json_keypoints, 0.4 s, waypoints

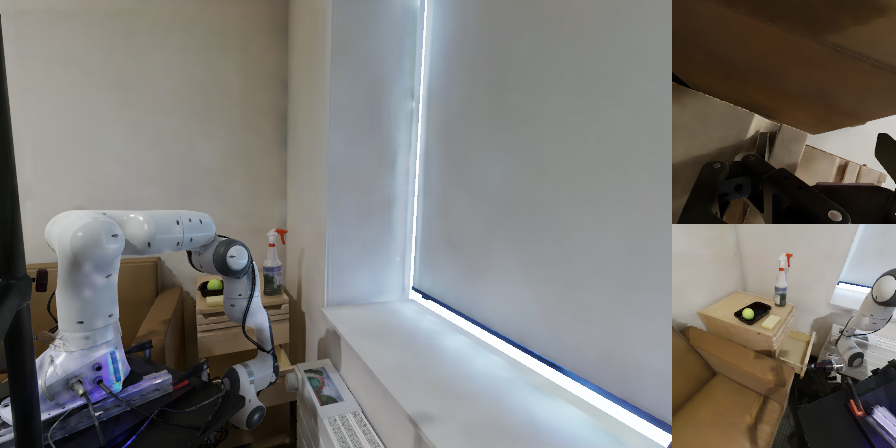R 388 127 -194, 22 97 -11, -30 17 94, 89. Camera -379 -821 531, 88 46 -12, 47 -88 2
{"arm": {"points": [361.6, 10.3, -180.8, 404.7, 117.1, -245.0, 371.4, 136.2, -142.8]}}

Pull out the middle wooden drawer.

{"arm": {"points": [359.9, 8.8, -201.2, 403.4, 116.7, -263.3, 367.8, 134.3, -161.6]}}
